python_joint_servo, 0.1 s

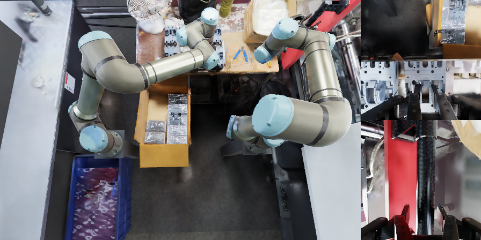R joints 74 -98 115 -18 -230 -179, 491 -599 379, 57 -82 0, 82 57 0, 48. L joints 31 -54 75 -111 -90 -58, 485 -124 115, 0 0 -100, 0 100 0, 20. Camera -143 21 1109, 24 -1 -97, -3 -100 0
right.servo_j([1.299, -1.705, 2.008, -0.306, -4.011, -3.127])
right.gripper.move(0.048)
left.servo_j([0.546, -0.945, 1.300, -1.941, -1.573, -1.014])
left.gripper.move(0.020)

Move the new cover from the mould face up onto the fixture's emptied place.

right.servo_j([1.309, -1.707, 2.009, -0.304, -3.976, -3.127])
right.gripper.move(0.047)
left.gripper.move(0.045)
